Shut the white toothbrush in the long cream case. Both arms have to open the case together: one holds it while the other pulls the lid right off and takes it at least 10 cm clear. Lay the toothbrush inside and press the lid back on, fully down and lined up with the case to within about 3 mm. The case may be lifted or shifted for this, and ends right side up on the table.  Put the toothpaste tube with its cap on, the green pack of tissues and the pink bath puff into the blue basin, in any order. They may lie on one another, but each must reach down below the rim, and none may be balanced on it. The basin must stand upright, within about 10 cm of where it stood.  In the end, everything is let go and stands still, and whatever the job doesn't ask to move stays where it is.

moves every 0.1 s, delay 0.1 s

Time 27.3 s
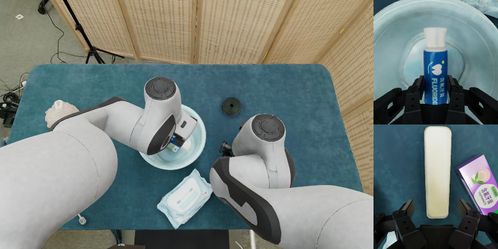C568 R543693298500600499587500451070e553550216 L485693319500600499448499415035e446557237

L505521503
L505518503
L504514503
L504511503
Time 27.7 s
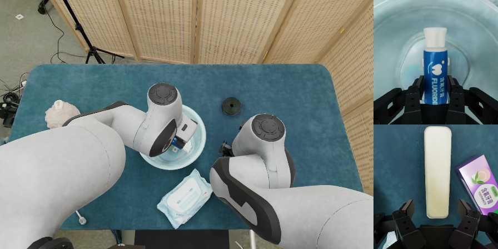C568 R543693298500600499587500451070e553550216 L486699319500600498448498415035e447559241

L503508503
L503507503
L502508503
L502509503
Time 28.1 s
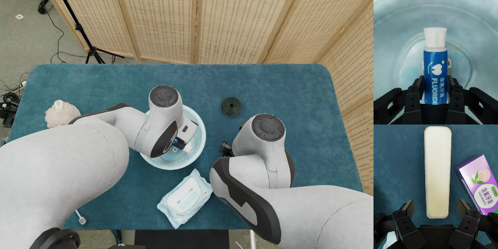C568 R543693298500600499587500451070e553550216 L486701319500600498447499415035e448561243

L501508503
L501506503501499500521
L501504503501499500521
L501503503502499500521
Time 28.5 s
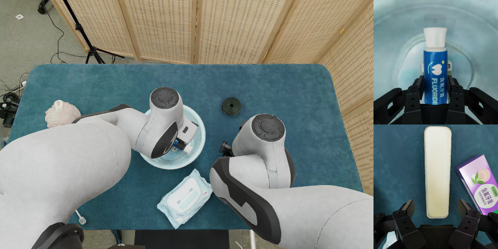C568 R543693298500600499587500451070e553550216 L487703319500600499447499415039e448562244

L501502502502499500514
L500502502
L500502500
hold
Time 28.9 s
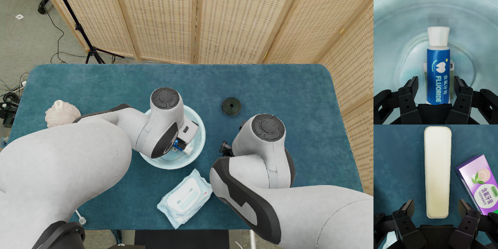C568 R543693298500600499587500451070e553550216 L487703320500600500448500415056e449562244

hold
hold
hold
hold
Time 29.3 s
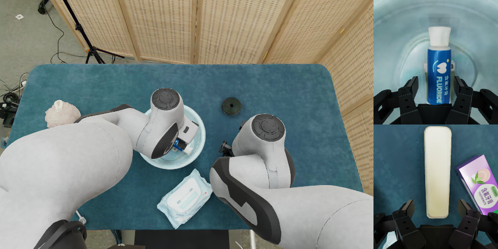C568 R543693298500600499587500451070e553550216 L487704320500600500448500414056e449562244

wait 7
L495481501
L490463502
L476449504
L463441504
L453448503
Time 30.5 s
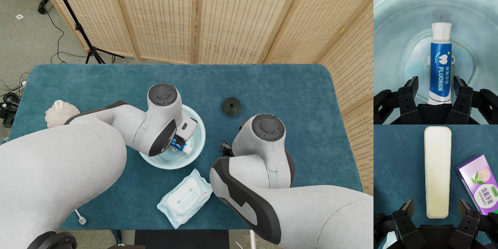C568 R543693298500600499587500451070e553550216 L485697323500600502449501414056e447559241

L450459501498501498500
L458472497498501497500
L459484495498502496529
L460491494499502495529
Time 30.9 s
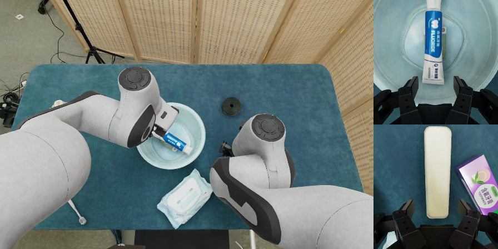C568 R543693298500600499587500451070e553550216 L470685326499600504449503414058e441554233

L471494493499502495525
L469497495501502494516
L468499498503502493507
L462500499504501493500
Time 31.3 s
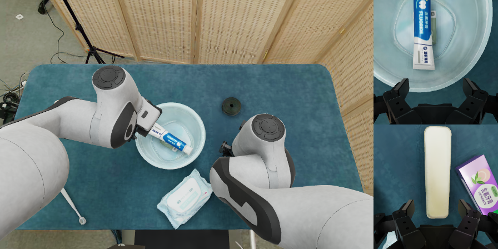C568 R543693298500600499587500451070e553550216 L459684326502600504449505414085e437553230

L456501499504501492500
L454500499505501492500
L455500500505502492500
L456500500505502492500
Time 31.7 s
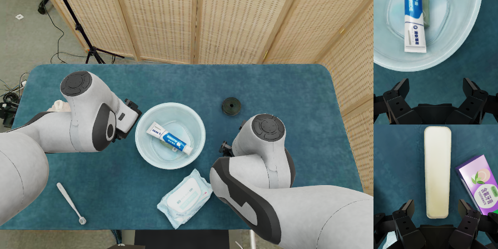C568 R543693298500600499587500451070e553550216 L446685327508599508450512414085e434552229

L457500501505502492500
L457500502506502493500
L457500502506502493500
L457501503506502493500
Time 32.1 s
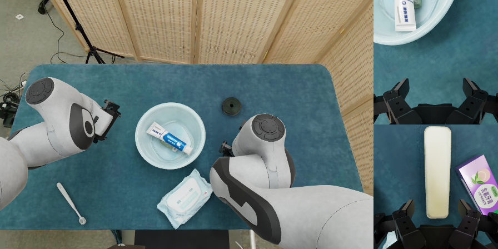C568 R543693298500600499587500451070e553550216 L431686327515598513450519415085e431552229

L458502504506502492500
L457503505506502492500
L457504506506502492500
L458505508505502492500
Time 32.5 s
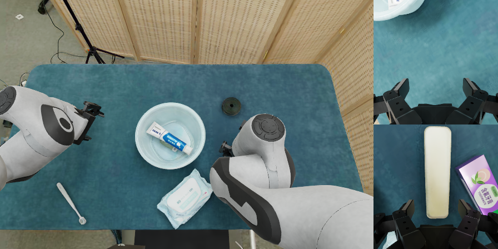C568 R543693298500600499587500451070e553550216 L417686327520596519452527417085e427552229

L459505511505502492500
L460505513505503491500
L459504514506503490500
L459504515506503490500
